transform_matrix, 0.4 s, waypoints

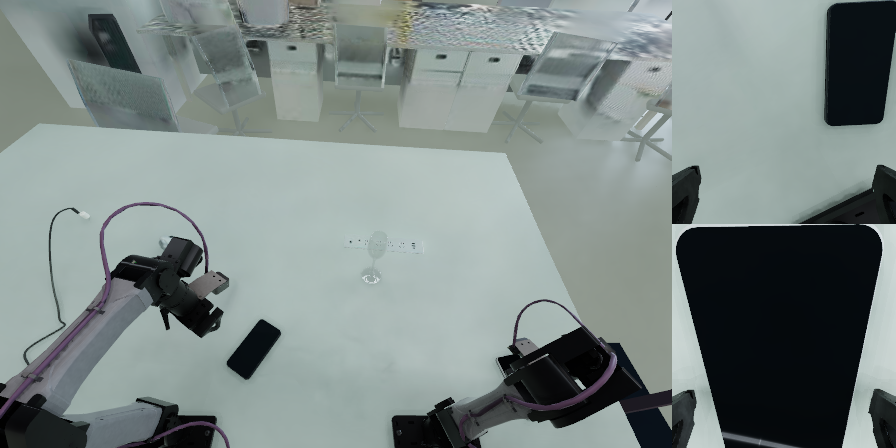R 106 -577 19, -2 2 -100, 19 -98 -3, 90. L 224 253 178, 9 -7 -99, -56 -83 0, 89. Camera -63 -58 882, 64 -2 -77, 0 -100 2
right matrix: 0.982 0.190 -0.019 0.106 0.191 -0.981 0.022 -0.577 -0.014 -0.025 -1.000 0.019; gripper: 0.090
left matrix: 0.826 -0.556 0.094 0.224 -0.552 -0.831 -0.068 0.253 0.116 0.004 -0.993 0.178; gripper: 0.089

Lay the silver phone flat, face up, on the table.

right matrix: 0.984 0.179 -0.015 0.106 0.179 -0.984 0.012 -0.577 -0.013 -0.014 -1.000 0.015
left matrix: 0.832 -0.547 0.095 0.225 -0.543 -0.837 -0.065 0.253 0.115 0.003 -0.993 0.177; gripper: 0.090
